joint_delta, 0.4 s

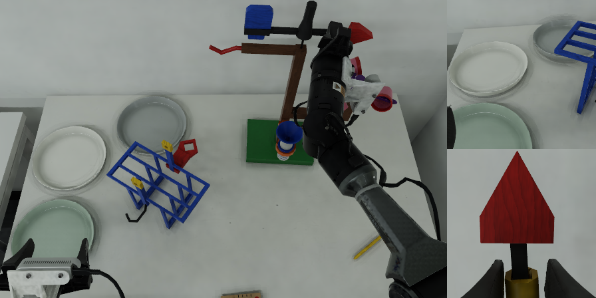R joints 26 100 -88 85 -39 15, 519 -191 394, 98 -20 -3, -1 11 -99, 24. L joints -1 14 -14 2 25 -2, 191 301 208, 93 4 -36, 2 -100 -6, 88. Camera -12 5 912, 50 0 -87, 0 -100 0

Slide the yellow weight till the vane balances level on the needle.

R496497501498499502499 L500500500500500500501
